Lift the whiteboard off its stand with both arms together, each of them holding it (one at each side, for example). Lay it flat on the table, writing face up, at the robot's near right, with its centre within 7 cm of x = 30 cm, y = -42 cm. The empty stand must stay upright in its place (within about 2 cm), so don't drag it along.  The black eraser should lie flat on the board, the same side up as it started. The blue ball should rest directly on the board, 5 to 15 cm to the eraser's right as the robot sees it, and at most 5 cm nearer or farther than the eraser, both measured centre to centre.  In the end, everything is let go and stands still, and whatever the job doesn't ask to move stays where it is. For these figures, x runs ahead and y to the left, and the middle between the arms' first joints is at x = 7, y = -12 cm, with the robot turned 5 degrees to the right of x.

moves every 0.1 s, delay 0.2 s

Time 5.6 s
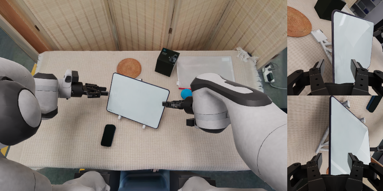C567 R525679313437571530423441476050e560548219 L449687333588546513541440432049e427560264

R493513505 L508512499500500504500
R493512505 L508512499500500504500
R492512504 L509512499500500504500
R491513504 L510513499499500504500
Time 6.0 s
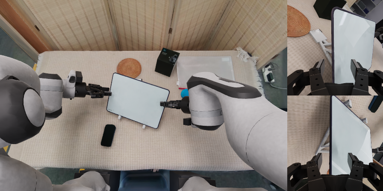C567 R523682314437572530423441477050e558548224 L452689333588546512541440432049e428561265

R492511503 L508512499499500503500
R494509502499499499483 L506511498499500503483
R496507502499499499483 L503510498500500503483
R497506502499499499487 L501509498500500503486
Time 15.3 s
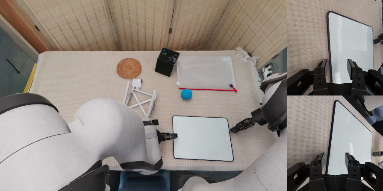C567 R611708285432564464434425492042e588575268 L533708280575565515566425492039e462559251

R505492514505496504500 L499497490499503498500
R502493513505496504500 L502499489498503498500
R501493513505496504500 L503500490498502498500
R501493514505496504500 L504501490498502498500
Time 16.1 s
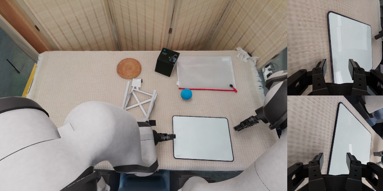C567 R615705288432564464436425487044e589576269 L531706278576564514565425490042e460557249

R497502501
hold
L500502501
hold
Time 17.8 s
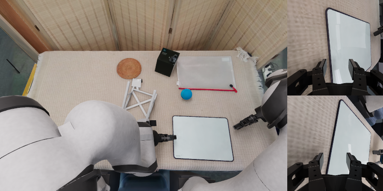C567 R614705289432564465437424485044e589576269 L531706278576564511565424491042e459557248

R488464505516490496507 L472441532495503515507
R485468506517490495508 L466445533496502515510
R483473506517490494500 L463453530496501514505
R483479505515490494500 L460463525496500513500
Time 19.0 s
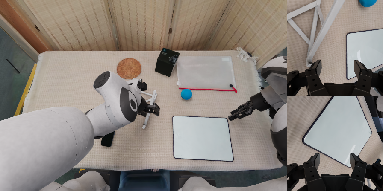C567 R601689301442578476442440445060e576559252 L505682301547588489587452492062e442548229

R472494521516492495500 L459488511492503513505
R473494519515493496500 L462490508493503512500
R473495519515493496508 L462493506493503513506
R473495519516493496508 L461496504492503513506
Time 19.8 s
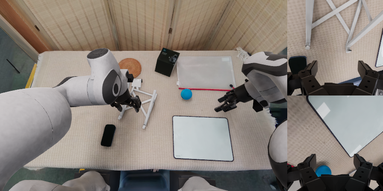C567 R586687314448585489450459424071e570554245 L478680305519594472597477488074e439548231

R473504520514493496508 L472510488494502509507
R473506521515493495508 L474514483495502508507
R474507522514493495505 L475516479496502507505
R473509521514493495500 L476519473497501507500
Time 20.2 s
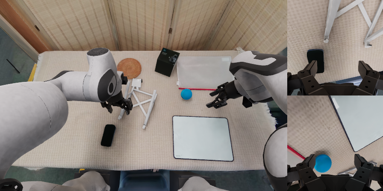C567 R577688321450587497456471415076e567553244 L467683302507594465598487486079e439549234

R474510522514493495500 L476521469497501506500
R477511521513493496500 L478521470499501505500
R484510516510495496500 L484517478501500503500
R489511513508496496506 L486515483502500503500
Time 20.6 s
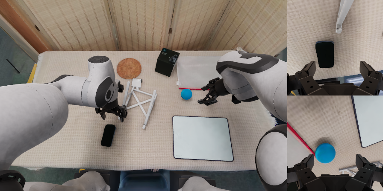C567 R568689328452587505462484409079e565553245 L459689294499591459598494483081e438549235

R492510512507497496506 L488512486502500503500
R493510511506497496500 L490511488502500503500
R493509510506497496500 L492510490502500502500
R494508510505498496500 L493509493503500501500
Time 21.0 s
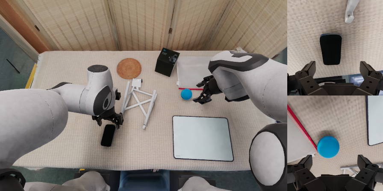C567 R563691331452587509466491406085e563554246 L454694288495590457598497482081e438549235

R496507509505498496500 L494508495503499501500
R497506508504499497500 L495507496503499501500
R498506508504499497500 L495506496503499501500
R498506508504499497500 L495506496503499501500
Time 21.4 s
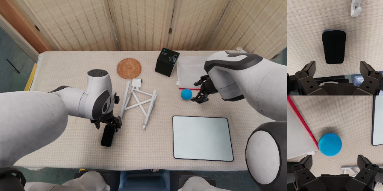C567 R560692333453587511468495405085e563554248 L452696284493590456598498481081e438549236

R498506508504499497500 L496506496503499501500
R499506507503499497500 L497505498503499501500
R500505506502500497500 L499504501503499500500
R502505506502500496500 L500503502503499500500
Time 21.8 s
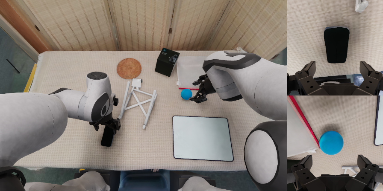C567 R559693334453587513469497405085e562555248 L450697282492589456598500481081e438549236

R502504506502500497500 L500502503503499500500
R502504506502500497500 L500502503503499500500
R502504506502500497500 L501502503503499500500
R502504505 L501501502
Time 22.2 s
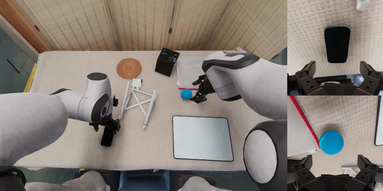C567 R559693334453587513470498405085e562555248 L450698282492589456598500481081e438549236

R501503503
R502501502
R502500501
R502499501
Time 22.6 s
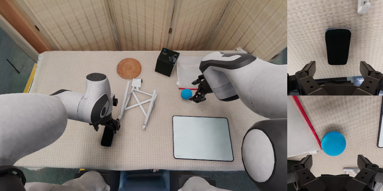C567 R558694335455588514470500405085e562555249 L450698283492590458598500482081e438549236

R502499501
hold
hold
hold
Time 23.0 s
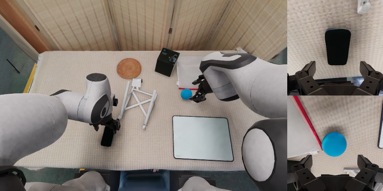C567 R559694336455588515469500405085e562555249 L450698283492590458598500482081e438549236

hold
hold
hold
hold
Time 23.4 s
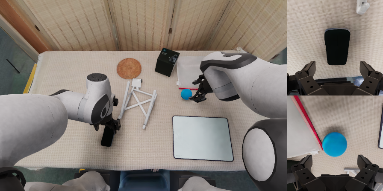C567 R559694336455588515469500405085e562555249 L450698283492591458598500482081e438549235

hold
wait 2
R497509501 L499508498
R495518502 L499516495
R494526503 L499523494
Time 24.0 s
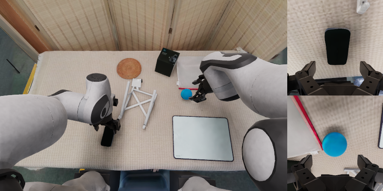C567 R559694336455588515469500405085e562555250 L450698283492591458598500482081e438549235

R495530503 L499527493
R497529504 L499527495
R498524505 L500525497
R499519506 L500521498
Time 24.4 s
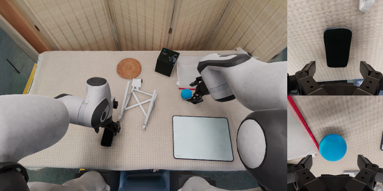C567 R557700336454588514470499405085e562558254 L450702281492591459598500482081e438549238

R500514506 L500518499
R501511505 L500515500
R501510504 L500514500
R501510504 L500514500
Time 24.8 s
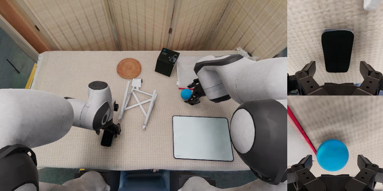C567 R555706336454588514470499405085e562561259 L449707279492591459598500482081e439551243

R501511503 L500514500
R501508503 L500512500
R502505503 L500510501
R503502503 L500508502
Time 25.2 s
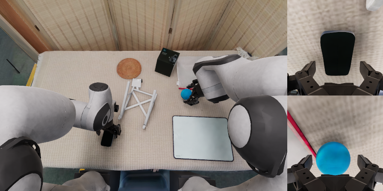C567 R555709337454588514470499405085e562562261 L449709279492591459598500482081e439552245

R503501503 L500506502
R503500502 L500506502
R503501502 L500505502
R502501501 L500505502
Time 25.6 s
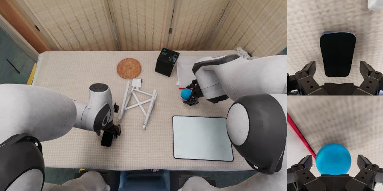C567 R555710337454588514470499405085e562563262 L449710279492591459598500482081e439552246

L500504502
L501502503
L501501503
L501500503
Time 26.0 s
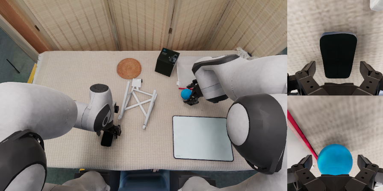C567 R555710337455588514470500405085e562563262 L449712279492591458598500482081e439552248

hold
hold
hold
hold
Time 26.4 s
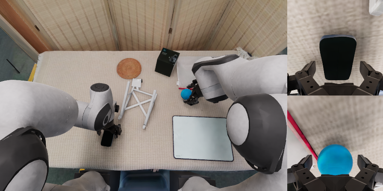C567 R555710337455588514470500405085e562563262 L449712280492591458598500482081e439553249

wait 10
R500499500500500500460 L499499499500501500460
R500499500500500500460 L499499499500501500460
R500499500500500500460 L499499499500501500460
R500499500500500500460 L500499499500500500460
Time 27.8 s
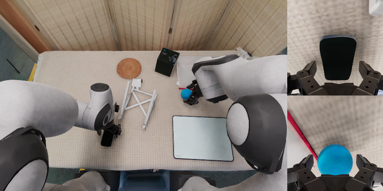C567 R555710337455588514470500405076e562563262 L449712280492591458598500482074e439553249

R500499500500500500460 L500499499500500500460
R500499500500500500460 L500499498500500500460
R500499500500500500460 L500499499500500500460
R500499500500500500460 L500499499500500500460
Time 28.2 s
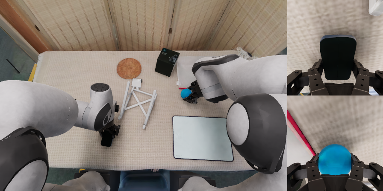C567 R555710337455588514470500405050e562563262 L449712280492591458598500482053e439553249

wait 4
R500497500 L500493500
R500495500 L500487500
R500490499 L502473501
R501486497 L505461502
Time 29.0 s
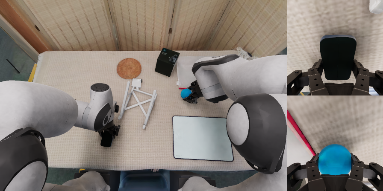C567 R555710337455588514470500405050e562563262 L449711279492590458598500482053e439552247

R501486496 L506464502
R503484492 L513461504
R504483487 L519460503
R505482484 L524458503
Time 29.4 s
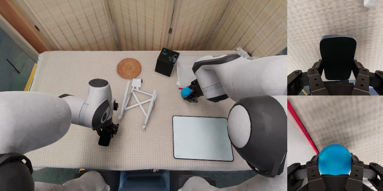C567 R556708338455588516470502405050e562562261 L449702280490590457598502481053e438550238

R507479481497501501490 L532458506
R508478478497501501490 L538460509
R508476476497501501490 L542463510
R509477472497501502490 L547471509
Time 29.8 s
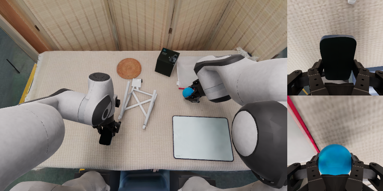C567 R557704337456589516470503405050e562559257 L454691280490590458598502481053e438548226

R509479469497501502490 L551478508
R510481467497501503490 L553483507
R510483465497501503490 L555490506
R510485465497500503490 L556496506
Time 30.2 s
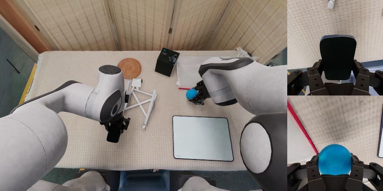C567 R561700332457589516470503405050e563556251 L465681282490591460598502481053e438548221

R510487465497500502490 L558501506498499498490
R506489472498499502490 L546504505497498498490
R506490472498499502490 L547505505497498498490
R507491471498499503490 L550505506497498498490
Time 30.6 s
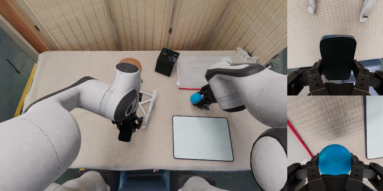C567 R565697324457589516469502405050e564553245 L479678282490592461598503480053e440548223

R509492468498499503490 L556505506497498498490
R507493472499499503490 L549505506497499497490
R508494472499499503490 L551506506497499497490
R508494471499498503490 L553506506497498498490
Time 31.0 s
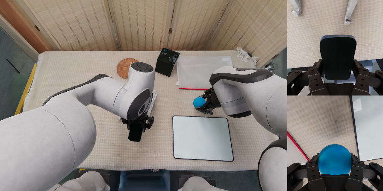C567 R568696318458589515468501405050e564552240 L490679283490591461598503480053e443548228

R509495468499498503490 L558506506497498498490
R506495473499498503490 L550506505497498498490
R507495472499498503490 L552507505497498497490
R507495471500498503490 L553508505497498497490
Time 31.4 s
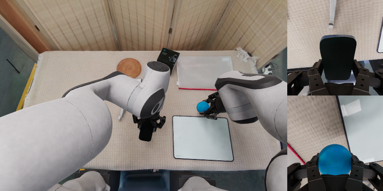C567 R572696312457589515468501405050e565551237 L502679283490591461598503480053e446550233

R508495469500498503490 L558508506497498498490
R506495473500498503490 L549508505497498498490
R506496472499498503490 L550512504497498498490
R506497472499498503490 L551516504498499498490
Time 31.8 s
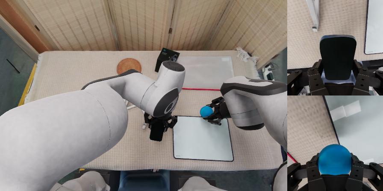C567 R575697306458589515468501405050e565550234 L514679283490591461598502481053e450551239

R507498469499499503490 L555519504
R505498475500499503490 L545518505
R505499474500499503490 L546523504
R505500474500498503490 L547527504
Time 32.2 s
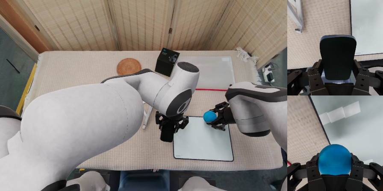C567 R579697300458589515468501405050e566549231 L525680282491591459598501481053e455554245

R506502472500498503490 L551531503
R504501476500498503490 L544527503
R504502477500499503490 L546530503
R504504478500499503490 L547531503
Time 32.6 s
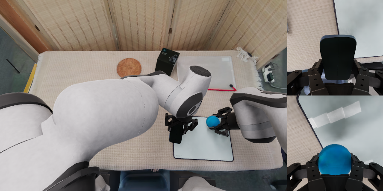C567 R582699294458589515468501405050e567549229 L536685281490591459598502481053e460558251

R505506477500499503490 L551534502
R503505481 L542529503
R503508481 L541532503
R503511482 L538533504
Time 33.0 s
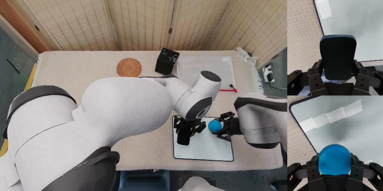C567 R584700289457589515468501405050e568549228 L546691279490591459598502480053e466564257

R503513483 L535532505
R503515485 L529534506
R503515488 L523533507
R502514490 L518531507
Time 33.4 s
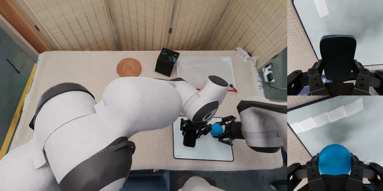C567 R586702285456589516469501405050e569549229 L553697278490591459598501480053e472569261

R502512492 L515526508
R503510495 L513523507
R503509496 L512521507
R504509497 L511521507
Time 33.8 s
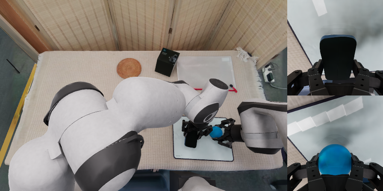C567 R586705283455588515469501405050e570550232 L556703278490590458598501480053e475573263

R504509498 L511521507
R504508499 L511519506
R504508499 L511519506
R504508500 L511519506
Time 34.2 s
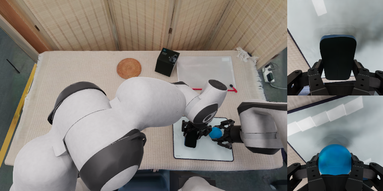C567 R585707282455588515469501405050e571550233 L556705278491590458598501481053e476575264

R504507500 L510517506
R503506500 L510515507
R503505499 L510514507
R503505499 L510513507
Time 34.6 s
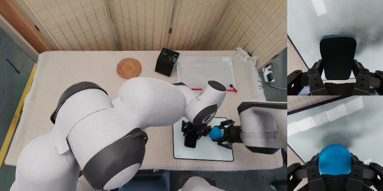C567 R586707282455588515469501405050e571551235 L556707278491590458598501481053e477576265

R503504500 L510512506
R503504500 L510512506
R502503500 L509511505
L506509503
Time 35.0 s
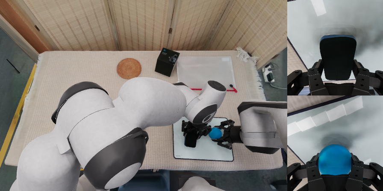C567 R586708282455588515469500405050e571551236 L557708279491591458598501481053e477577265

L504505502
hold
R498499500
R497499500
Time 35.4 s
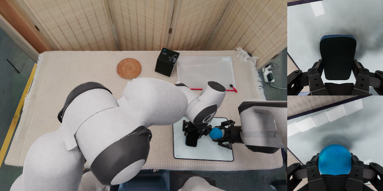C567 R587709282455588515469500405050e572552237 L559711280492591459598500481053e478579266

R497499500
R498499500
R498499500
hold
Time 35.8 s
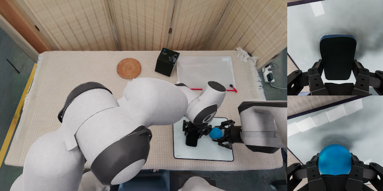C567 R587709282455588515469500405050e572552237 L559711280492591459598500481053e478579266

hold
R499499499500500500516 L500499500500499500516
R499499499500500500516 L499499500500499500516
R499499499500500500516 L499499499500500500516
